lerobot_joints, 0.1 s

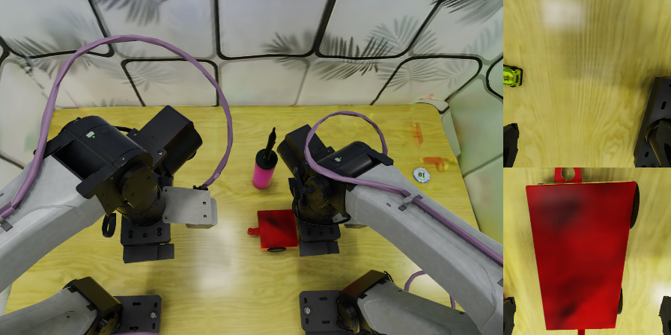R joints 29 71 44 -63 0 116, 155 -143 95, -1 0 -100, -100 -6 1, 90. L joints -38 70 60 -81 0 47, 141 119 171, 0 0 -100, -100 -8 0, 89. Camera 6 -2 700, 40 -6 -91, -3 -100 5
{"right_j1.pos": 29.4, "right_j2.pos": 71.3, "right_j3.pos": 43.9, "right_j4.pos": -63.3, "right_j5.pos": 0.0, "right_j6.pos": 115.7, "right_grip.pos": 100, "left_j1.pos": -38.4, "left_j2.pos": 70.1, "left_j3.pos": 60.2, "left_j4.pos": -80.7, "left_j5.pos": -0.1, "left_j6.pos": 47.3, "left_grip.pos": 100}

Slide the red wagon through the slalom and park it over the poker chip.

{"right_j1.pos": 29.7, "right_j2.pos": 73.8, "right_j3.pos": 42.8, "right_j4.pos": -59.3, "right_j5.pos": -0.1, "right_j6.pos": 117.6, "right_grip.pos": 100, "left_j1.pos": -38.4, "left_j2.pos": 70.1, "left_j3.pos": 60.2, "left_j4.pos": -80.7, "left_j5.pos": -0.1, "left_j6.pos": 47.3, "left_grip.pos": 100}
